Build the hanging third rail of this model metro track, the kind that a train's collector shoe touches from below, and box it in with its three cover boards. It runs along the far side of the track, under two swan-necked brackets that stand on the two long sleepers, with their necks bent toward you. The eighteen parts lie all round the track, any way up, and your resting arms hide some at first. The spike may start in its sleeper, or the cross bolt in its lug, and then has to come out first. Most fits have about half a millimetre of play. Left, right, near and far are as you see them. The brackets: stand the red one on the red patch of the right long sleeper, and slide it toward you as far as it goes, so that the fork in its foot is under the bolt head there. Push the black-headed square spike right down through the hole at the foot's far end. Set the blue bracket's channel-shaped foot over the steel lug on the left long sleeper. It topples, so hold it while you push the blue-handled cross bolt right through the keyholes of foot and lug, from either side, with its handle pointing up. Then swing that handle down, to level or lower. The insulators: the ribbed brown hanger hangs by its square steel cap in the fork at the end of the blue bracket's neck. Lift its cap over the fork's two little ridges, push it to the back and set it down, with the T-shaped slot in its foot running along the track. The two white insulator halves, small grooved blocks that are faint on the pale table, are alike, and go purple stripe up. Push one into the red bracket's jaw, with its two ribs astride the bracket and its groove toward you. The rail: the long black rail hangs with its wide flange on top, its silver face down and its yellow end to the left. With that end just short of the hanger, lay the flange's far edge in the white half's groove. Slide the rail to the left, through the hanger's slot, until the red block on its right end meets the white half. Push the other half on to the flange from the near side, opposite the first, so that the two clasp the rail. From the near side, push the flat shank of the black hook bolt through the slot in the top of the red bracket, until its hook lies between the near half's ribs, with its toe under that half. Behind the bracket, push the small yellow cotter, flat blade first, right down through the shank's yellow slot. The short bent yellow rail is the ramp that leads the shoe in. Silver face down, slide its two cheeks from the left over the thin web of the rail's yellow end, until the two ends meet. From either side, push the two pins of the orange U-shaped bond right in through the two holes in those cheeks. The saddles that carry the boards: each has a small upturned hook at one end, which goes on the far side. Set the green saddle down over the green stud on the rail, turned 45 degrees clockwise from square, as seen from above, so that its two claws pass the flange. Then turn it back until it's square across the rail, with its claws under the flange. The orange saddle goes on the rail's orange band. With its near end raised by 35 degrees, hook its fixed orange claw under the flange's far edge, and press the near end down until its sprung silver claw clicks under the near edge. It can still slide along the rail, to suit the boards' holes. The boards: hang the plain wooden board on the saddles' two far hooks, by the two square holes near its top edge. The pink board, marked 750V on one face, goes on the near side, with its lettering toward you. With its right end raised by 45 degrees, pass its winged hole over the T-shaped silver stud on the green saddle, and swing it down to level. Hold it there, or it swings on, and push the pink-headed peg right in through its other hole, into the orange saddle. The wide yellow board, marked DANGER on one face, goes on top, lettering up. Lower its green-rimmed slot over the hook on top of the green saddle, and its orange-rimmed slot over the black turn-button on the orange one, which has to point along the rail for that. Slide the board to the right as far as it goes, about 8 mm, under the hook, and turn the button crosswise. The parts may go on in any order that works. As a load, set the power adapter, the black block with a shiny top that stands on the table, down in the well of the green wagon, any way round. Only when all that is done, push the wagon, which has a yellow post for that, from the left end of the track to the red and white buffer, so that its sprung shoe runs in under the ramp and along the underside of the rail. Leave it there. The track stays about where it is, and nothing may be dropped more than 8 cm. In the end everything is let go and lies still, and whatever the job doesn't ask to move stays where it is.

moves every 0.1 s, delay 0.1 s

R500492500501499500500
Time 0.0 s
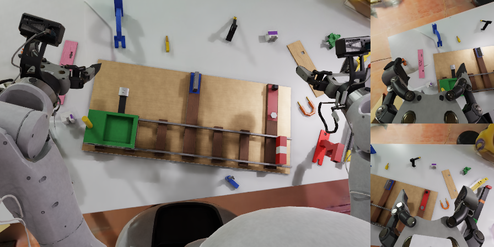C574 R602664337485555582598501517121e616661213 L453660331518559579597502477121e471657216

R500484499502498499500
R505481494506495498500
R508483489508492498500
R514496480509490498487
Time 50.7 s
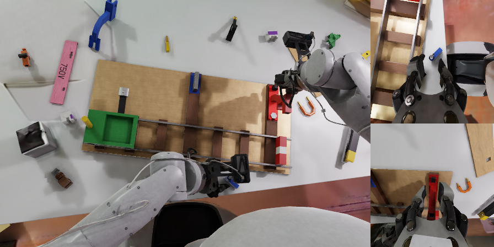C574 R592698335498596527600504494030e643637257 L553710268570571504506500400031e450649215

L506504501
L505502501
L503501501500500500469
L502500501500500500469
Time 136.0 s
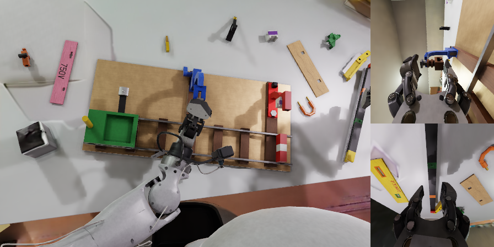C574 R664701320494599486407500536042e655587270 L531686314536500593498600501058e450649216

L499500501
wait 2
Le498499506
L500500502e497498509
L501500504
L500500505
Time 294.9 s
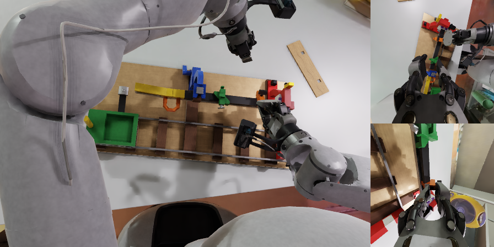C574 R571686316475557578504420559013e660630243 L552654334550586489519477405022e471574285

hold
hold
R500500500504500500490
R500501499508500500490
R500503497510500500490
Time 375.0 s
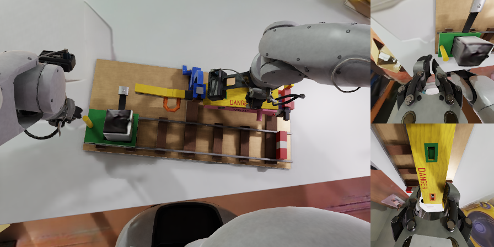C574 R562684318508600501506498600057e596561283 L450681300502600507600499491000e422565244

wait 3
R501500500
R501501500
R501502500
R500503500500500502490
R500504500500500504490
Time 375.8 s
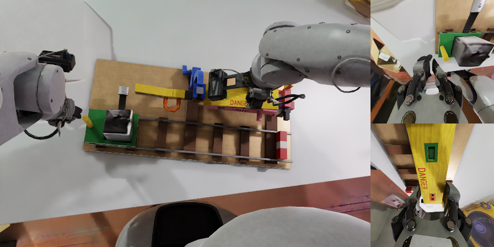C574 R562684318507600501506498600057e596561283 L450681300502600507600499491000e422565244

R501503499
R501501499
hold
hold
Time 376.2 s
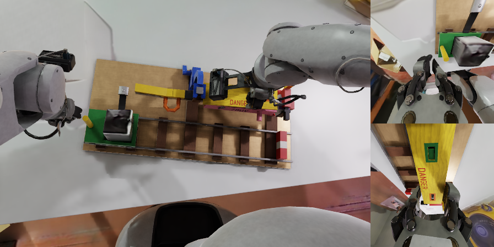C574 R562685318505600501507498600057e598561283 L450681300502600507600499491000e422565244

R501501499
R502500499
R501501500
hold
R499503500500500502490
R499504500500500503490
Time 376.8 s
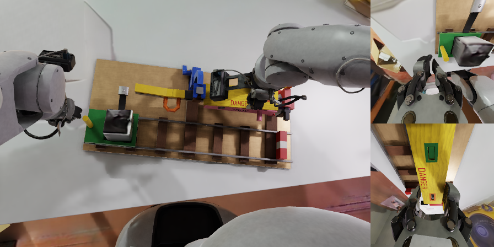C574 R562685318504600501507498600057e598561283 L450681300502600507600499491000e422565244

R501502500
hold
hold
hold
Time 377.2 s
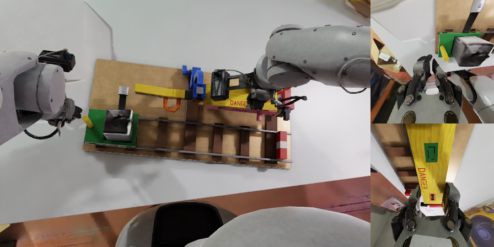C574 R562686318502600501507499600057e599562284 L450681300502600507600499491000e422565244

R500502500500499502490
R500503500500499504490
R501504499500500504490
R501505500500501503490
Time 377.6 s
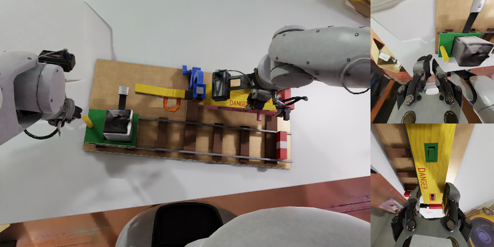C574 R562687318499600502506498600057e600562284 L450681300502600507600499491000e422565244

R501504500500501502490
R500503500500500502490
R500502500
R501502500
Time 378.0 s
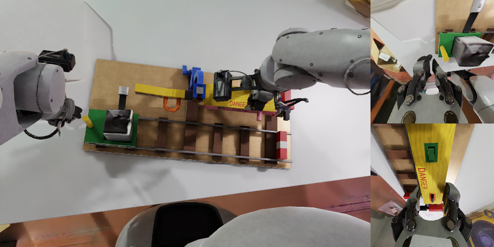C574 R562688318495600502506499600057e602563284 L450681300502600507600499491000e422565244

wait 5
R501501500
R502501500
R503501500
R504501500
R505500499
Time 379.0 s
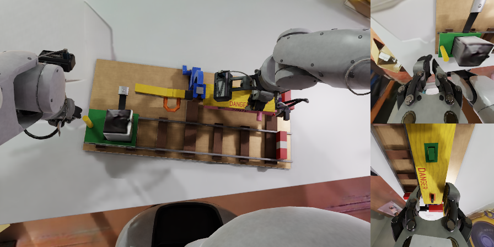C574 R562688318495600502506499600057e603563284 L450681300502600507600499491000e422565244

R504501499
R503501500
R502501500
R502501500
R502501500
R502500500
R502501500
R502501500
R502500500
R502501499
R502501500
R502500500
R502501500
R502500500
R502500500
R503500500
R504500499
R504500499
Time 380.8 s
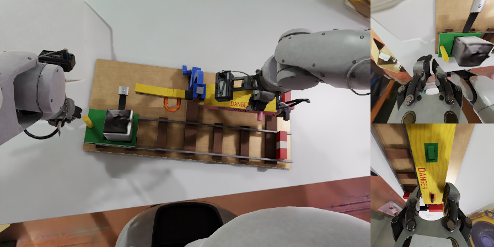C574 R564688318495600502506499600057e603563284 L450681300502600507600499491000e422565244

R503500500
hold
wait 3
R502500499500500499490
R502500499
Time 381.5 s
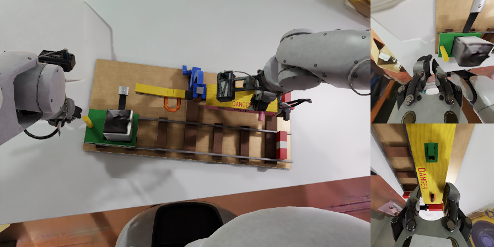C574 R564688318495600502506499600057e603562284 L450681300502600507600499491000e422565244

R502500500
R501500500
hold
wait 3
R501500500500500499514
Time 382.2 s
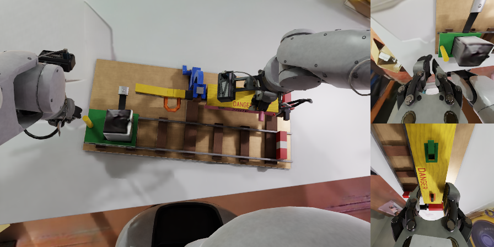C574 R565688318496600502506499600057e603562284 L450681300502600507600499491000e422565244

R501500500500500499512
R499500500500500500510
R496499499
R496499500
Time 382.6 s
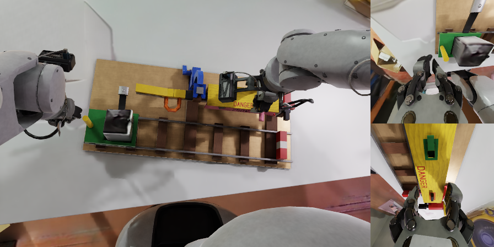C574 R566689318497600502506499600068e603562284 L450681300502600507600499491000e422565244

R497499500
R498499500
R498497500
R499495500
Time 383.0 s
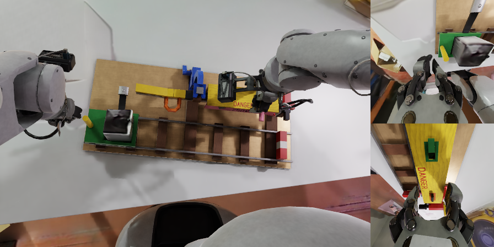C574 R565688318497600502506499600068e603562284 L450681300502600507600499491000e422565244

R503492500
R507491500
R512493500500500499476
R515497500500500498476
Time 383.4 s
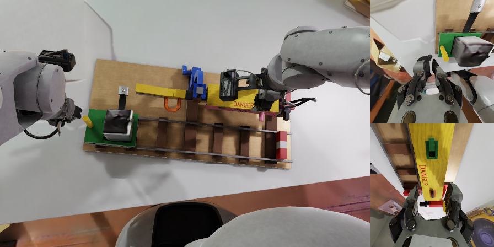C574 R566685318496600502506499600063e604560283 L450681300502600507600499491000e422565244

R514499500499500498486
R511499500
R510500501500501499479
R510501500500501499479
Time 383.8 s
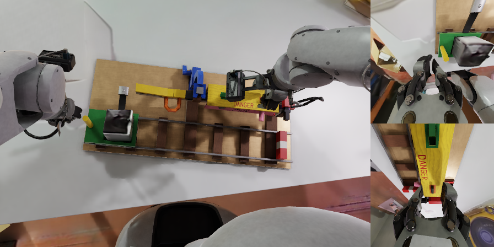C574 R570685318498600501506499600041e606559283 L450681300502600507600499491000e422565244

R510502500500500499488
R509502501
R506502500
R503502500
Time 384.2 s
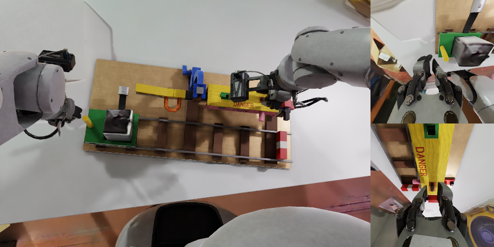C574 R573685318499600501506499600025e607559283 L450681300502600507600499491000e422565244

R502502500
R502501500
R502501501
R502500501
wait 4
R500501500500499500490
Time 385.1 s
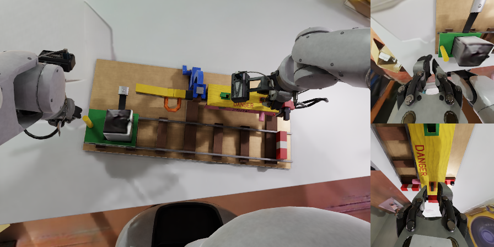C574 R573686317499600501506499600025e607559283 L450681300502600507600499491000e422565244

R499501500500498500490
R499501500500499500487
R499501500500500500491
hold
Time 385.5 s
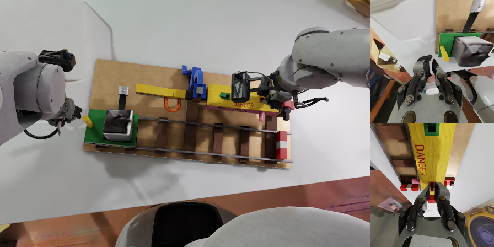C574 R573686318499600501505499600009e607559283 L450681300502600507600499491000e422565244

hold
hold
hold
R499500499500507500500
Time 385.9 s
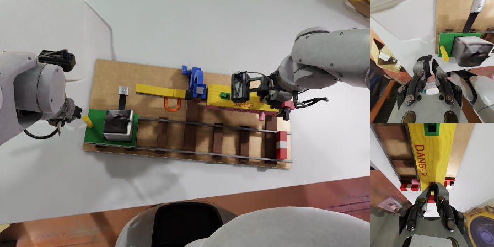C574 R573686318499600501505499600006e607559283 L450681300502600507600499491000e422565244

R499500499500514500500
R499500500500520500500
R499500500500525500500
R499500500500528500500
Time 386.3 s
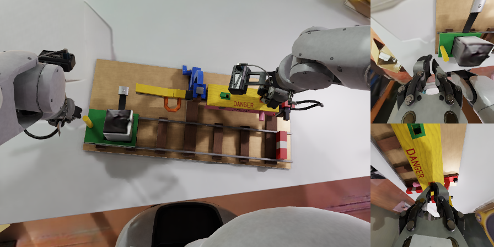C574 R573686318500600501529499596006e608560283 L450681300502600507600499491000e422565244

R499500500500529501500
R498500500500529501500
R498500500500530501500
R498500500500529501500
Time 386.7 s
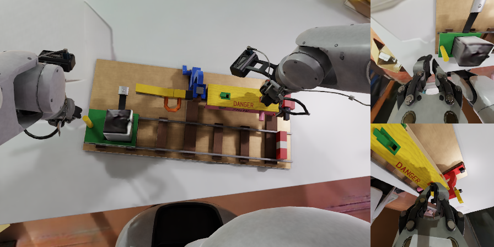C574 R574686318500600501568499574006e610561283 L450681300502600507600499491000e422565244

R498500500500529501500
R498500500500530501500
R498500500500529501500
R498500500500528501500
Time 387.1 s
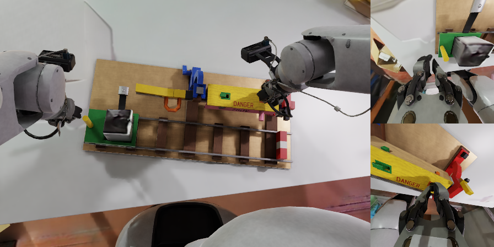C574 R574686318501600501595498531006e614563284 L450681300502600507600499491000e422565244

R498500500500527501500
R498500500500523502500
R498500500500519502500
R498500500500510501500
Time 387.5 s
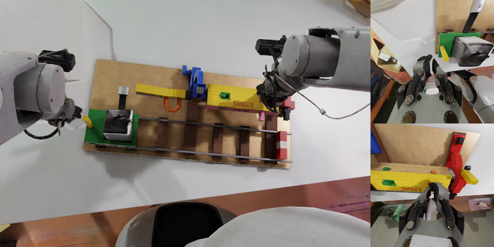C574 R574686318501600501600499496006e618566284 L450681300502600507600499491000e422565244

R498500500
R498500500500500501514
R498500500500500501514
R499499500500500500509
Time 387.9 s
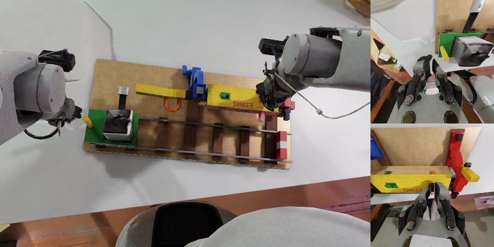C574 R574686318501600501600499494018e619567284 L450681300502600507600499491000e422565244

hold
hold
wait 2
R499496500
R500492500
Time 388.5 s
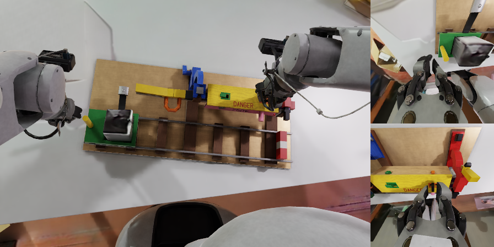C574 R574686319501600501600499494020e619566284 L450681300502600507600499491000e422565244

R500487500
R500484499
R500483500e497483493
R500483500e496482493
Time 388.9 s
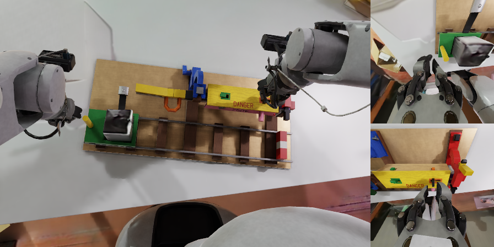C574 R573681318500600501600500494020e619563283 L450681300502600507600499491000e422565244

R503490501
R502497500
R502501498
R501501498
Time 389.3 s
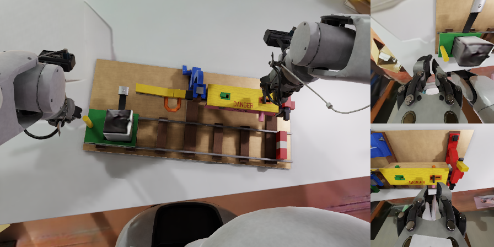C574 R573677319500600501600500494020e618559282 L450681300502600507600499491000e422565244

hold
hold
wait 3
R510498499501500503490
R520497498501500506490
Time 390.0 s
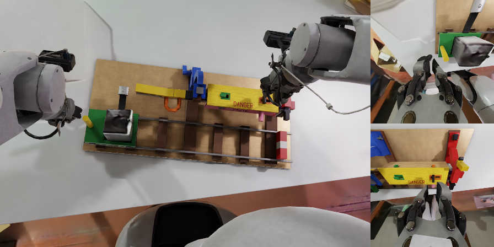C574 R574677318499600501600501495016e621559280 L450681300502600507600499491000e422565244

R531498497500501508484
R535499496500502511489
R533500496500502510500
R534504497500502510500
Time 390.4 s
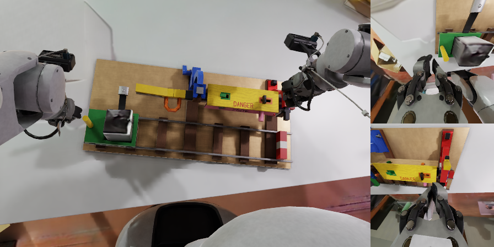C574 R587677316486599502599514495000e635558275 L450681300502600507600499491000e422565244

R534507498500501512500
R534509498500502511500
R527515500500502509500
R521519502500501508500
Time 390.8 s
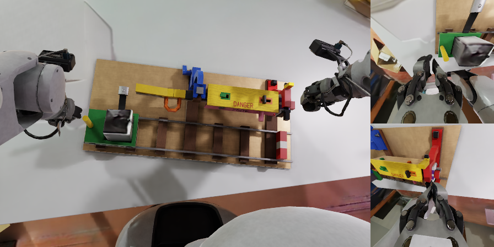C574 R597680315472596503596528495000e646561269 L450681300502600507600499491000e422565244

R518520500500501507500
R511512500500501504500
R504511501
R500512502
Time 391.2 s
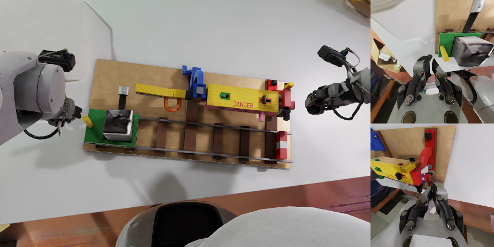C574 R602686316464593504593536495000e651567268 L450681300502600507600499491000e422565244

R499513502
R498510502500500501500
R498508502
R499505502
